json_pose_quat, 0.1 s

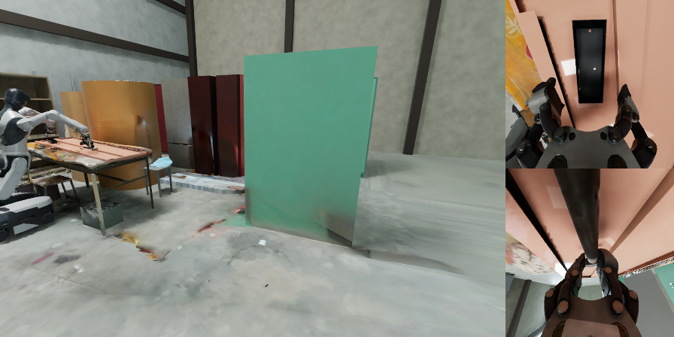R 446 -621 72, 10 -31 -95, 99 4 9, 21. L 561 440 143, 11 42 -90, 97 -26 0, 101. Camera -1482 -3700 657, 88 39 -28, 40 -92 0
{"right": {"position": [0.446, -0.621, 0.072], "rotation": [0.144, 0.687, 0.708, -0.076], "gripper": 0.021}, "left": {"position": [0.561, 0.440, 0.143], "rotation": [0.137, -0.773, -0.593, -0.176], "gripper": 0.101}}

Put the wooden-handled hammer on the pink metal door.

{"right": {"position": [0.464, -0.607, 0.070], "rotation": [0.143, 0.689, 0.706, -0.077], "gripper": 0.000}, "left": {"position": [0.561, 0.440, 0.142], "gripper": 0.102}}
